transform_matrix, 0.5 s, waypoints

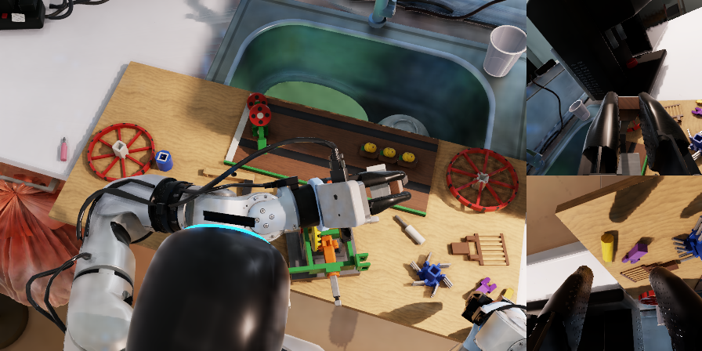R 170 -329 72, 46 -22 -86, 47 88 3, 50. L 251 -157 239, 40 -92 -2, -80 -34 -49, 16. Camera -90 -50 860, 47 8 -88, 16 -99 0
right matrix: -0.752 0.472 0.460 0.170 0.420 0.881 -0.218 -0.329 -0.508 0.029 -0.861 0.072; gripper: 0.050
left matrix: -0.441 -0.805 0.397 0.251 -0.210 -0.338 -0.917 -0.157 0.873 -0.488 -0.019 0.239; gripper: 0.016

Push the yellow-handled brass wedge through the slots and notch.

right matrix: -0.762 0.479 0.436 0.163 0.419 0.878 -0.232 -0.334 -0.494 0.005 -0.870 0.068
left matrix: 0.080 -0.965 0.249 0.220 -0.218 -0.261 -0.940 -0.189 0.973 0.021 -0.232 0.201; gripper: 0.000
